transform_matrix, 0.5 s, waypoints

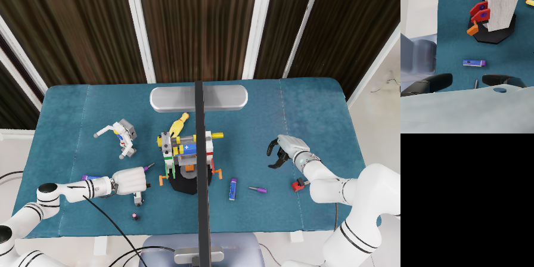R 393 -251 257, -7 64 -76, 98 -8 -16, 40, tips -11 95 125, -26 126 149, -24 69 86, -40 74 74, -55 78 62. L 380 212 136, 27 4 -96, 10 -100 -1, 54, tips -11 87 130, 2 134 152, 10 72 83, 28 75 80, 45 79 71. Camera -43 0 1238, 49 -2 -87, -6 -100 -1
right matrix: 0.168 0.983 -0.069 0.393 0.761 -0.085 0.643 -0.251 0.627 -0.160 -0.763 0.257; gripper: 0.040; thumb: -0.011 0.095 0.125; index: -0.026 0.126 0.149; middle: -0.024 0.069 0.086; ring: -0.040 0.074 0.074; little: -0.055 0.078 0.062
left matrix: 0.957 0.099 0.272 0.380 0.092 -0.995 0.036 0.212 0.274 -0.009 -0.962 0.136; gripper: 0.054; thumb: -0.011 0.087 0.130; index: 0.002 0.134 0.152; middle: 0.010 0.072 0.083; ring: 0.028 0.075 0.080; little: 0.045 0.079 0.071

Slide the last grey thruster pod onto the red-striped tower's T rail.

right matrix: 0.168 0.983 -0.069 0.393 0.761 -0.085 0.643 -0.251 0.627 -0.161 -0.762 0.257; gripper: 0.044; thumb: -0.010 0.095 0.124
left matrix: 0.963 0.106 0.248 0.382 0.102 -0.994 0.030 0.225 0.250 -0.004 -0.968 0.056; gripper: 0.051; thumb: -0.011 0.086 0.131
